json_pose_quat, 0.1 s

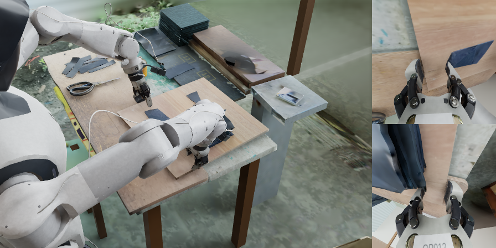R 536 -14 21, 0 29 -96, 8 -95 -28, 52. L 536 353 21, 16 -29 -94, 6 -95 31, 58. Camera 25 -836 1035, 38 65 -66, 86 -50 0
{"right": {"position": [0.536, -0.014, 0.021], "rotation": [0.144, -0.989, -0.042, -0.008], "gripper": 0.052}, "left": {"position": [0.536, 0.353, 0.021], "rotation": [0.153, 0.985, 0.041, 0.076], "gripper": 0.058}}

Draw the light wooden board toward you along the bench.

{"right": {"position": [0.528, -0.002, 0.027], "rotation": [0.157, -0.986, -0.049, -0.008], "gripper": 0.050}, "left": {"position": [0.532, 0.344, 0.024], "rotation": [0.163, 0.983, 0.034, 0.074], "gripper": 0.056}}
